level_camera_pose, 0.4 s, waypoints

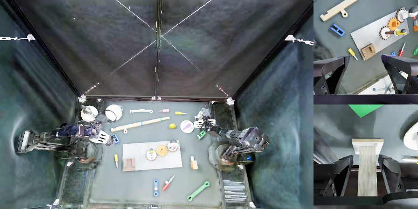R 347 1220 494, -7 71 70, -99 1 -10, 44. L -250 976 257, 39 92 5, 87 -35 -34, 60. Camera 1256, 2 90 45, 100 -2 0
R587805374493571570401501490044 L437744314539592505587465466060

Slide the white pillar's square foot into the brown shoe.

R587805374493571570400501490000 L438746314536593505588467466061
